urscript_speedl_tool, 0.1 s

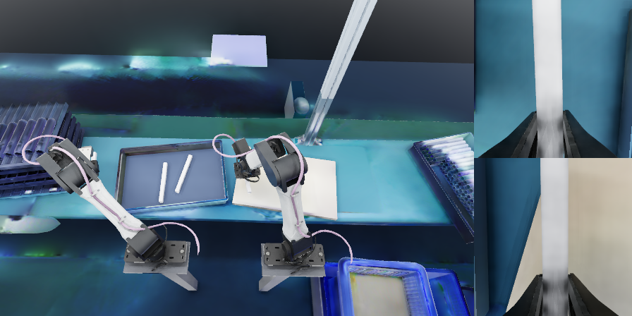R 53 1034 541, -3 94 34, 99 -3 16, 17. L -605 1033 536, -12 92 37, 98 5 19, 17. Camera 1141, 1 86 51, 100 -2 0

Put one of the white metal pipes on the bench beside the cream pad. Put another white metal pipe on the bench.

speedl(in_tool([-0.033, 0.143, -0.013, -0.04, 0.01, 0.10]), a=5) # right
rq_move(246) # right
speedl(in_tool([-0.048, -0.013, 0.120, 0.00, 0.00, 0.00]), a=5) # left
rq_move(247) # left
